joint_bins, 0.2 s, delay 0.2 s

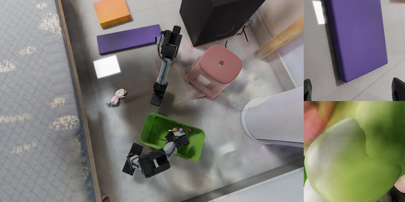R joints 44 113 49 -14 -3 -24, 236 -19 55, 11 19 -98, 92 -38 3, 75. L joints 95 124 69 -6 -39 -108, -147 704 119, -66 32 -68, -31 71 63, 86. Camera 47 -11 1180, -7 18 -98, 93 36 0

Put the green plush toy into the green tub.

128 128 128 128 128 128 184 128 128 128 128 128 128 223
